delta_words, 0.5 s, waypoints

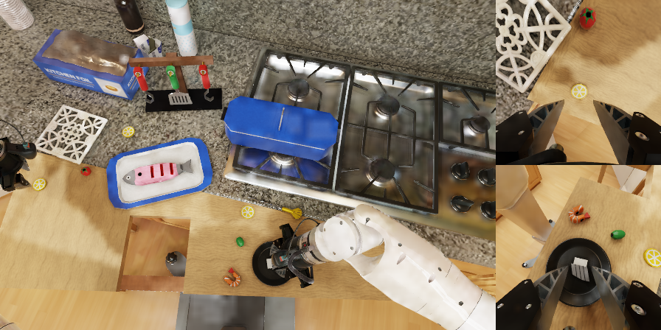R 77 822 83, -44 89 -10, -31 -5 95, 42. L -614 787 304, -9 100 -4, 36 0 -93, 50. Camera 849, 0 92 40, 100 0 0

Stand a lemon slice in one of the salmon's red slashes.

R right 32 up 50 away 11 tipaway 1 open 1 L left 1 tipaway 0 close 1
